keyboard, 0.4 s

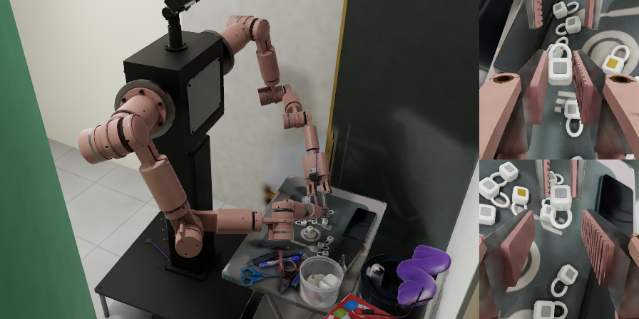R 267 1037 1178, 45 65 61, 89 -40 -23, 35. L 282 1040 1223, 11 65 -75, -88 41 23, 18. Base. Camera 1124, 0 57 82, 100 0 0

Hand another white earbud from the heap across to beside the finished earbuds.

L> a9 r10 s5 x6
